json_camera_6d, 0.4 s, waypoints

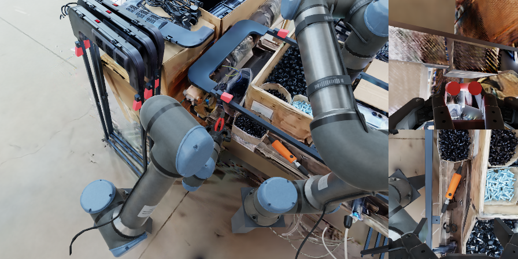R 410 -96 752, 1 49 87, 57 -72 40, 87. L 117 -15 1091, 27 -51 81, -96 -23 18, 41. Camera 1016, -1 -49 -87
{"right": {"position": [0.410, -0.096, 0.752], "rotation": [-0.819, -0.495, 0.290, 0.574, -0.717, 0.396], "gripper": 0.087}, "left": {"position": [0.117, -0.015, 1.091], "rotation": [-0.090, 0.828, 0.554, -0.957, -0.225, 0.181], "gripper": 0.041}}

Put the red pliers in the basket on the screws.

{"right": {"position": [0.410, -0.096, 0.752], "rotation": [-0.820, -0.494, 0.290, 0.573, -0.717, 0.396], "gripper": 0.087}, "left": {"position": [0.133, -0.030, 1.035], "rotation": [-0.255, 0.787, 0.562, -0.803, -0.497, 0.330], "gripper": 0.000}}
